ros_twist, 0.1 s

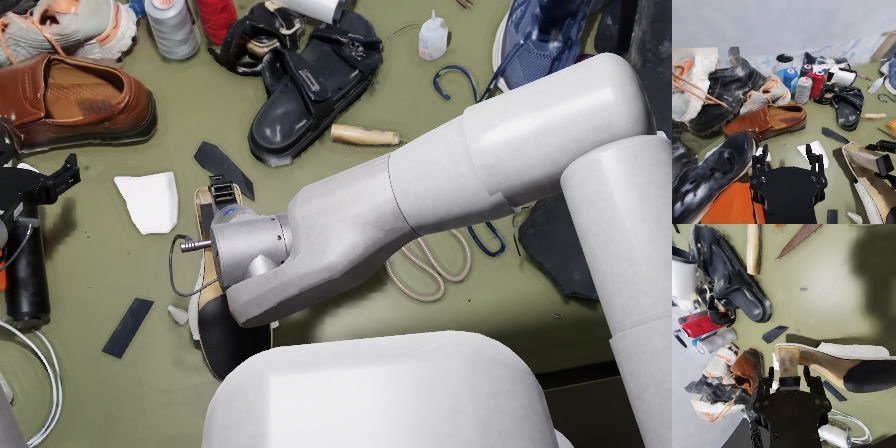R 388 129 104, 45 20 -87, -89 -1 -46, 55. L 459 328 165, 76 -23 -60, -28 -96 1, 70. Camera 60 31 1064, 30 -4 -95, -12 -99 0

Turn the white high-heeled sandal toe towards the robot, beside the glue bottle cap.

right_twist: {linear: {x: -0.073, y: -0.039, z: 0.133}, angular: {x: -0.03, y: 0.03, z: -0.02}}
right_gripper: {position: 0.070}
left_twist: {linear: {x: 0.000, y: 0.000, z: 0.000}, angular: {x: 0.00, y: 0.00, z: 0.00}}
left_gripper: {position: 0.070}
